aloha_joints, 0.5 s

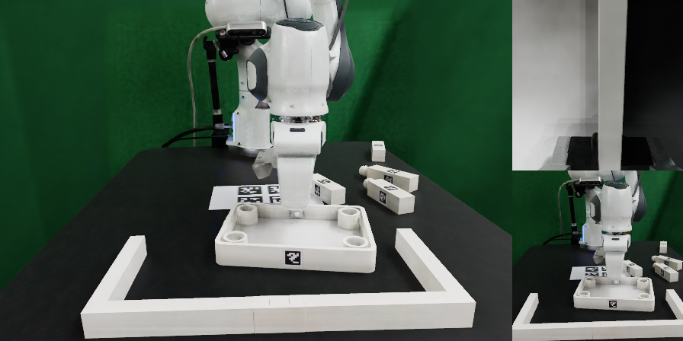R joints -2 28 2 -146 -11 174 -22, 430 15 27, 0 0 -100, -97 22 0, 6. Camera 1021 -97 274, -95 7 -29, 9 100 -2
[-0.042, 0.490, 0.037, -2.542, -0.200, 3.040, -0.382, 0.08]

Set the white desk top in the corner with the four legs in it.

[-0.104, 0.366, 0.115, -2.485, -0.171, 2.858, -0.454, 0.00]
